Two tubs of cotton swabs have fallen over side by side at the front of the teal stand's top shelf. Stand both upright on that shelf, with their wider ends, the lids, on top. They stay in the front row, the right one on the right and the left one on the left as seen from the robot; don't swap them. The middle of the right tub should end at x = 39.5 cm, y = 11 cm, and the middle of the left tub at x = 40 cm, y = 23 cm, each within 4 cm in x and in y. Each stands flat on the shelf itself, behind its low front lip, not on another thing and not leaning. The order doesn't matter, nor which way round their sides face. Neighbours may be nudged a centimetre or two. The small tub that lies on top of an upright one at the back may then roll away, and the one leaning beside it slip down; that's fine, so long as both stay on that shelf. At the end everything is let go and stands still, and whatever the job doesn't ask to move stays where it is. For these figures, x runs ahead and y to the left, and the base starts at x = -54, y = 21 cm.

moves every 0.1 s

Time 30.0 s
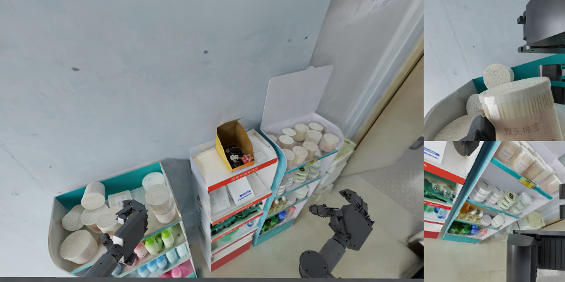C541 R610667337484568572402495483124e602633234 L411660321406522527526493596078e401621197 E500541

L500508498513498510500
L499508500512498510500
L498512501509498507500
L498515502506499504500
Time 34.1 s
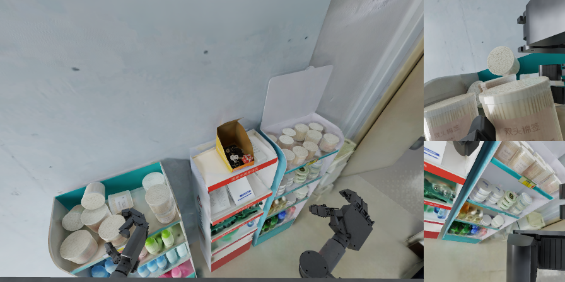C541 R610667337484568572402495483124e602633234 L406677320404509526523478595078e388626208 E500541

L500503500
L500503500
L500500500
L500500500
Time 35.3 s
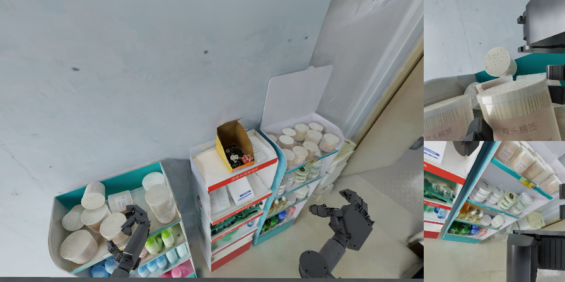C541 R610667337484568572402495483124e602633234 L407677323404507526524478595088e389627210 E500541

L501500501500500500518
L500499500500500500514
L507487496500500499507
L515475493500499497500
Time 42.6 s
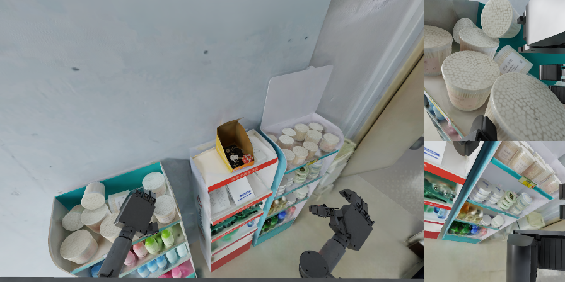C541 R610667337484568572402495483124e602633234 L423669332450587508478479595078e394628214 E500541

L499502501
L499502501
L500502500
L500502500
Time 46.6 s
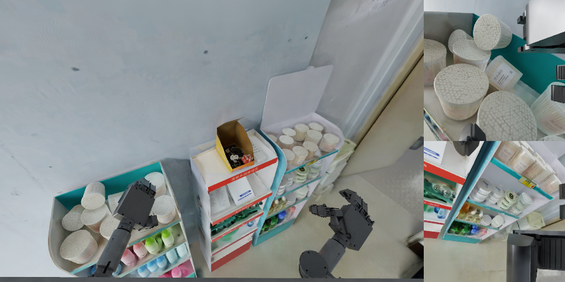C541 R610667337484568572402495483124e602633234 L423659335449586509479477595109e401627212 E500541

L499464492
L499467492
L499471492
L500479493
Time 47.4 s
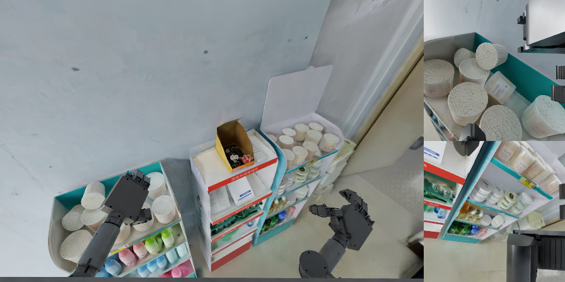C541 R610667337484568572402495483124e602633234 L423643331451587509478478595109e418621203 E500541

hold
hold
hold
hold
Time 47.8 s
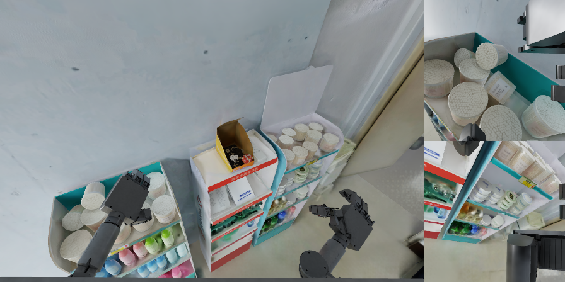C541 R610667337484568572402495483124e602633234 L423643331451586509478478595109e418621203 E500541

hold
hold
hold
hold
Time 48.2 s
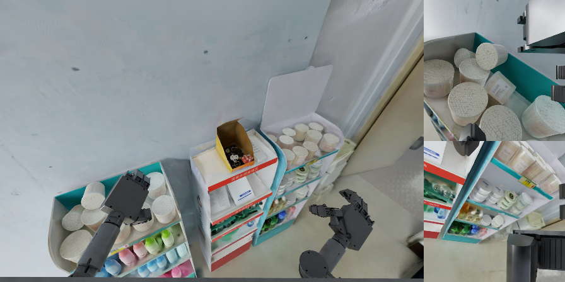C541 R610667337484568572402495483124e602633234 L423643331451586509478478595109e418621203 E500541

hold
hold
hold
hold
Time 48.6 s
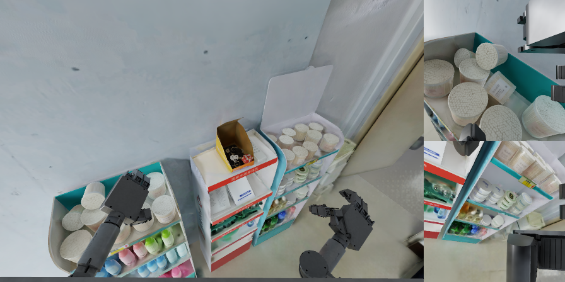C541 R610667337484568572402495483124e602633234 L423643331451586509478478595109e418621203 E500541

done
